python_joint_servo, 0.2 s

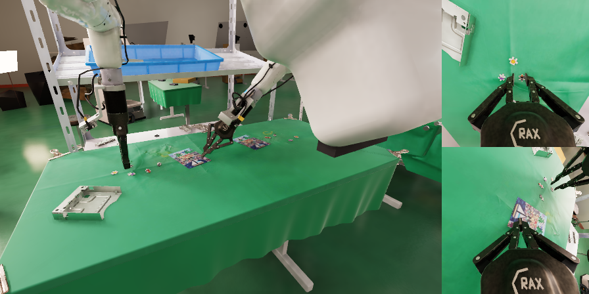R joints 87 -61 -81 82 -82 -42 -11, 341 88 22, 2 70 -71, 72 48 50, 0. L joints -117 53 98 -58 90 80 159, 409 348 18, -2 2 -100, 100 0 -2, 30. Camera -345 385 381, 81 -43 -40, -47 -88 0
right.servo_j([1.516, -1.063, -1.411, 1.426, -1.432, -0.731, -0.200])
right.gripper.move(0.000)
left.servo_j([-2.040, 0.922, 1.714, -1.016, 1.568, 1.392, 2.770])
left.gripper.move(0.030)

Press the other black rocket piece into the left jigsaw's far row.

right.servo_j([1.514, -1.064, -1.415, 1.431, -1.440, -0.725, -0.191])
left.servo_j([-2.043, 0.919, 1.707, -1.024, 1.558, 1.374, 2.775])
